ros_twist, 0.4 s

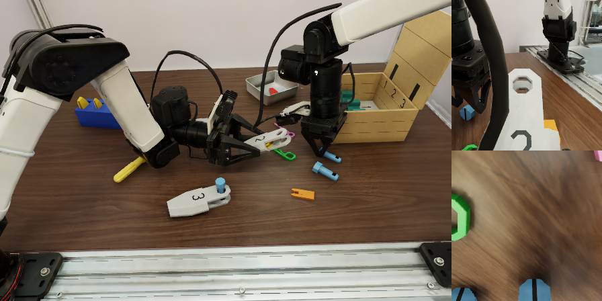R 266 -200 32, -11 -14 -98, 81 -59 -1, 38. L 229 -45 79, -31 -95 1, -95 31 1, 49. Camera -215 10 454, 75 1 -66, -1 -100 -3

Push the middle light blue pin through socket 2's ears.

right_twist: {linear: {x: 0.000, y: -0.001, z: -0.011}, angular: {x: -0.01, y: 0.01, z: 0.01}}
right_gripper: {position: 0.038}
left_twist: {linear: {x: 0.000, y: 0.000, z: 0.000}, angular: {x: 0.00, y: 0.00, z: 0.00}}
left_gripper: {position: 0.005}
